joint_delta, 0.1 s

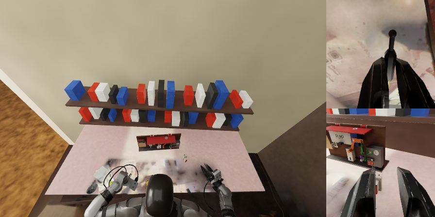R joints 47 -68 -32 -16 79 -18 42, 236 -267 183, 85 53 -4, 53 -85 -1, 24. L joints 37 84 38 -48 13 15 -83, 142 247 44, 5 6 -100, -93 36 -2, 11. Camera -69 12 1021, 70 1 -72, 4 -100 3

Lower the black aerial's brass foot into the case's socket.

R500500500500500500500501 L478525514502434526522489
